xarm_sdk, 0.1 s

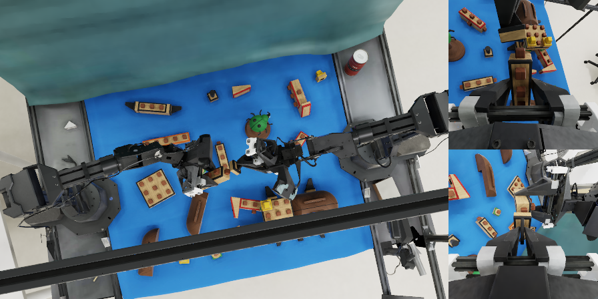R -2 -36 274, 9 80 -60, 33 54 77, 5. L -22 51 218, -34 -64 -69, -94 18 29, 31. Camera -193 47 1399, 20 -3 -98, -18 -98 0
right.set_servo_cartesian([-1.6, -35.9, 274.0, 127.8, -12.5, 164.1])
right.set_gripper_position(65)
left.set_servo_cartesian([-22.4, 50.6, 218.5, 156.8, -41.5, -85.1])
left.set_gripper_position(388)

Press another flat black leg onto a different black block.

right.set_servo_cartesian([-5.7, -24.7, 275.4, 126.8, -13.2, 164.2])
right.set_gripper_position(0)
left.set_servo_cartesian([-21.6, 47.7, 231.4, 156.8, -43.1, -84.7])
left.set_gripper_position(0)
